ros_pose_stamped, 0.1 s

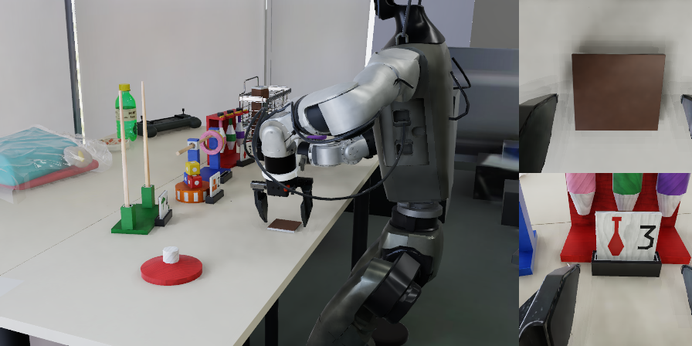R 344 -182 39, 97 -20 -11, -20 -98 2, 57. L 169 186 17, -1 -22 -98, -100 0 1, 70. Camera -159 1178 400, 34 -90 -27, -93 -35 0
right_pose: {position: {x: 0.3439, y: -0.1819, z: 0.0392}, orientation: {x: 0.741, y: -0.069, z: 0.664, w: 0.073}}
right_gripper: {position: 0.0571}
left_pose: {position: {x: 0.1694, y: 0.1864, z: 0.0170}, orientation: {x: 0.705, y: -0.701, z: 0.073, w: 0.081}}
left_gripper: {position: 0.0699}

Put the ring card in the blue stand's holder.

right_pose: {position: {x: 0.3441, y: -0.1822, z: 0.0392}, orientation: {x: 0.741, y: -0.068, z: 0.664, w: 0.073}}
right_gripper: {position: 0.0577}
left_pose: {position: {x: 0.1696, y: 0.1848, z: 0.0108}, orientation: {x: 0.703, y: -0.703, z: 0.075, w: 0.077}}
left_gripper: {position: 0.0702}
